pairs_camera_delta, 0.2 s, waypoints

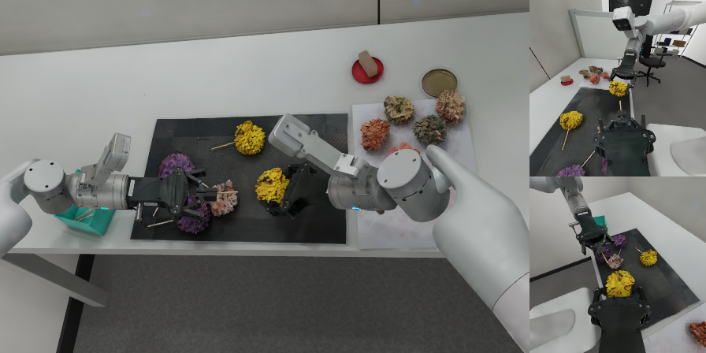R 19 22 828, -66 3 75, 41 -82 40, 49. L -89 30 842, 99 3 10, 2 86 -52, 1. Camera 853, -19 -44 -88

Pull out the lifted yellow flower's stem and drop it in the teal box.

R: position x=+27 y=-4 z=+0 rotation rx=+0.3 ry=+3.0 rz=+3.8 grip=-43 | L: position x=-31 y=-6 z=+5 rotation rx=-1.4 ry=-6.6 rz=+0.1 grip=-1
